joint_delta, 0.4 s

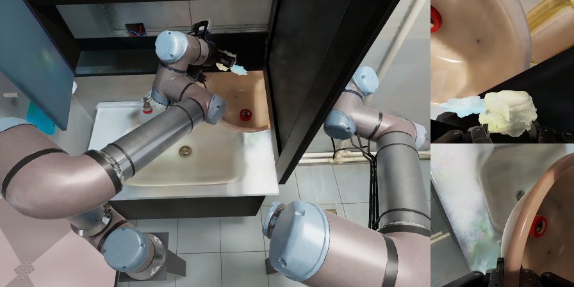R joints 64 -107 126 -114 -53 -2, 458 -203 249, 34 50 -80, 25 77 59, 16. L joints 53 -85 106 -160 -93 4, 605 -8 359, 57 -51 -65, 67 75 0, 50. Camera -98 32 1008, 48 1 -88, -2 -100 -2

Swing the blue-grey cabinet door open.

R500500500500500500484 L459434504560531474460
